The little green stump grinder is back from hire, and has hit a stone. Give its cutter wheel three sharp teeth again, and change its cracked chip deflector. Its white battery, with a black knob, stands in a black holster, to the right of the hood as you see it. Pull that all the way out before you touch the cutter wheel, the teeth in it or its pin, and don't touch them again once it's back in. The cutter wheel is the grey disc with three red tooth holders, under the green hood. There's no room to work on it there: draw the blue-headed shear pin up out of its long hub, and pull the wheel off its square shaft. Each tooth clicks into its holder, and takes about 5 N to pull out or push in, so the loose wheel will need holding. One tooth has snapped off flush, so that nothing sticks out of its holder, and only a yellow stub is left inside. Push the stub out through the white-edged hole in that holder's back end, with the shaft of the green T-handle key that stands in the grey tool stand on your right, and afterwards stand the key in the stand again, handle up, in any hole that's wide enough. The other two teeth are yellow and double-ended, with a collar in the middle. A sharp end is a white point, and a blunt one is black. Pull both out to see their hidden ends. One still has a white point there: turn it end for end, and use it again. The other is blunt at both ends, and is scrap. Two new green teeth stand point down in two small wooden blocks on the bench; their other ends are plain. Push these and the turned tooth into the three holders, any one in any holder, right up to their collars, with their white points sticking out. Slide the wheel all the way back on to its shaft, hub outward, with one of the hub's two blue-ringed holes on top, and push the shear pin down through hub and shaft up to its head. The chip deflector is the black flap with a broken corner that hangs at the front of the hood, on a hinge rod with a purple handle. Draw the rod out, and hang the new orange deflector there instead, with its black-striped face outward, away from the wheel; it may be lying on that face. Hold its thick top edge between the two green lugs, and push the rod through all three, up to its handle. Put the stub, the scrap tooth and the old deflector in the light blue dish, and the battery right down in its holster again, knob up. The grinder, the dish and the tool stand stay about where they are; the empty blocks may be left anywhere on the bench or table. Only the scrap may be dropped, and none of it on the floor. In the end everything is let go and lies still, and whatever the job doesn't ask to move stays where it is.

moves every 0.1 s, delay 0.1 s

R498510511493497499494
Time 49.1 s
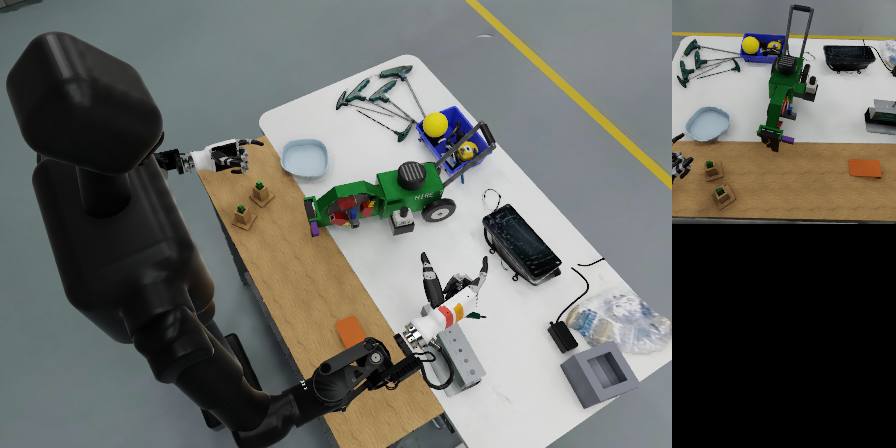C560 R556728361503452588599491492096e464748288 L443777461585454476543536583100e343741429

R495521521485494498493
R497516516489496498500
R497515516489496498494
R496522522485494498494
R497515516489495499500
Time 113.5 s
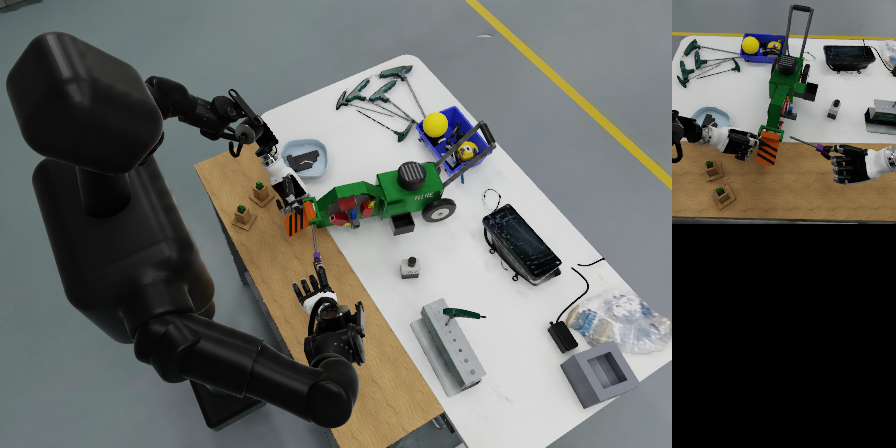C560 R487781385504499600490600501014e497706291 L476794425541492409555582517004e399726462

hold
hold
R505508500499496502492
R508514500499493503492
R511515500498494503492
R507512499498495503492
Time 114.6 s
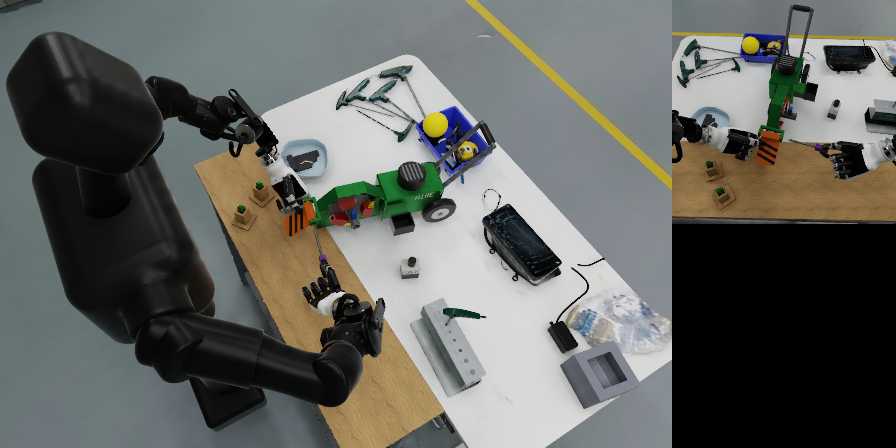C560 R491787387492502600485599497014e498710299 L476794425541491409555582517004e399726462

R499502504
R499501506
R499501504
hold
hold
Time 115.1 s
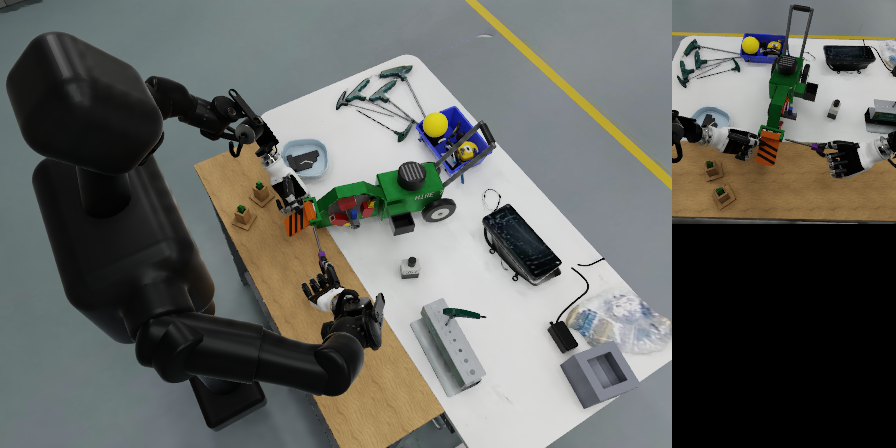C560 R490788389492502600485599497014e498710303 L476794425541491409555582517004e399727462

hold
R501501502
R501501503
R499501506
R498500508
R498499509
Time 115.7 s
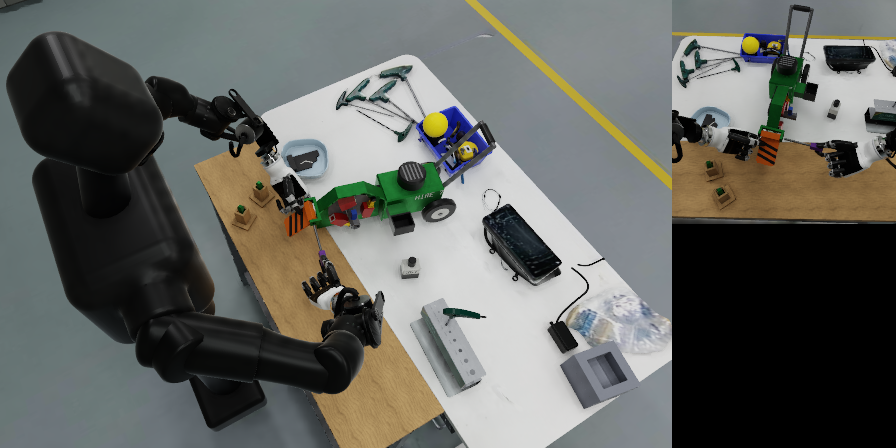C560 R490788391492502600485599497014e498710304 L476794425541491409555582517004e399727462

R499500508e501497511
R499500506e501496510
R498500506
R498500507
R499500506
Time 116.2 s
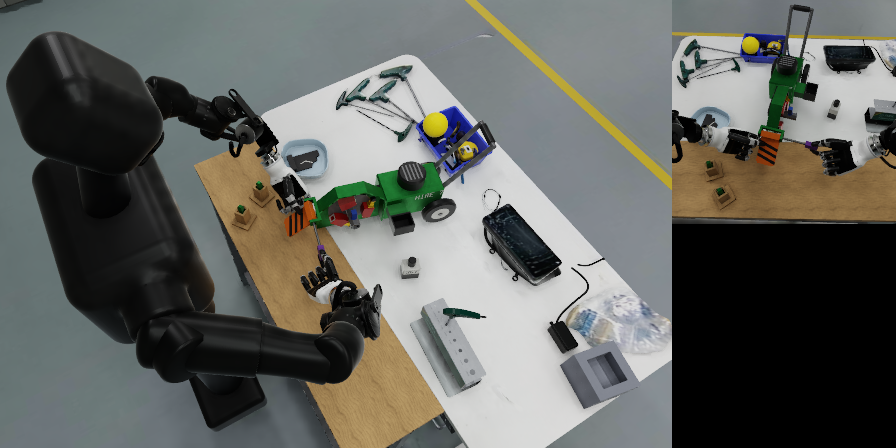C560 R489788394492502600485599497014e499709307 L476794425541491409555582517004e399727462

R500500503
hold
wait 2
R498500507
R497500513
R496500516
